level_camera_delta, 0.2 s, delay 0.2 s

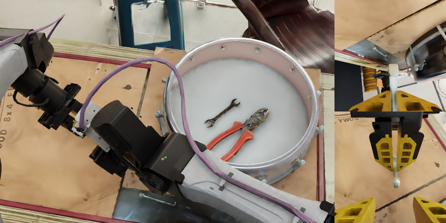R -134 702 330, -51 69 51, 55 -19 81, 39. L -180 746 377, 64 72 -29, 57 -18 80, 5. Camera 888, -2 87 49, 100 3 0

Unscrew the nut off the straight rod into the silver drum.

R500501502486519514501 L500499500500500500495
